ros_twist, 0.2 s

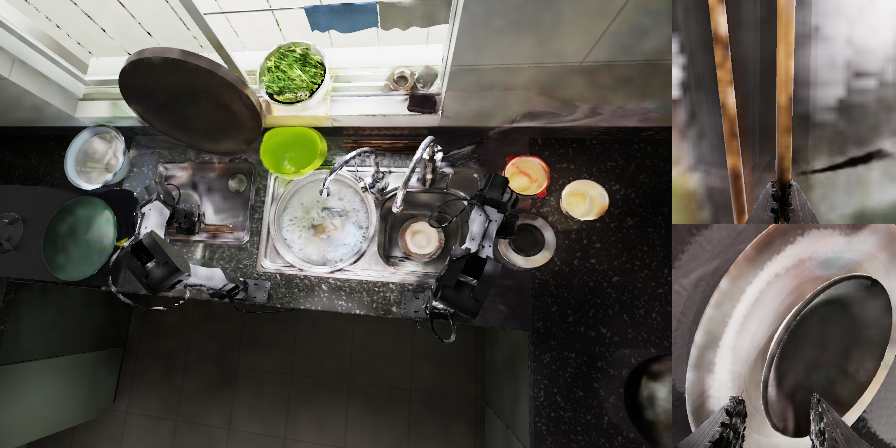R 218 -499 52, -14 -57 -81, -17 -79 59, 31. L 204 469 25, 2 0 -100, 100 2 2, 5. Camera -6 -211 1155, 20 19 -96, 9 -98 -17

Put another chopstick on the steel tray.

right_twist: {linear: {x: -0.007, y: -0.012, z: -0.025}, angular: {x: 0.00, y: 0.02, z: 0.00}}
right_gripper: {position: 0.030}
left_twist: {linear: {x: -0.001, y: 0.002, z: 0.001}, angular: {x: 0.00, y: 0.00, z: 0.00}}
left_gripper: {position: 0.000}
